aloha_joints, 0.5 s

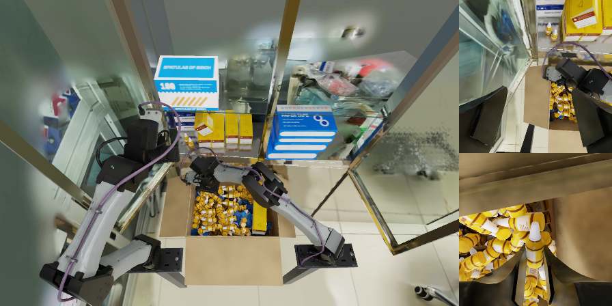R joints 53 161 122 -35 0 -29, 340 107 -136, 17 22 -96, 98 -16 13, 22. L joints -21 59 74 -51 -18 -11, 277 250 308, 83 0 -56, -1 -100 -2, 87. Camera -176 44 958, 55 -2 -83, -2 -100 0
[-0.371, 1.034, 1.298, -0.884, -0.306, -0.187, 1.00, 0.919, 2.810, 2.138, -0.614, -0.004, -0.503, 0.25]

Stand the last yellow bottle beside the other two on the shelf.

[-0.371, 1.034, 1.298, -0.884, -0.306, -0.187, 1.00, 0.940, 2.629, 1.937, -0.484, 0.027, -0.485, 0.08]
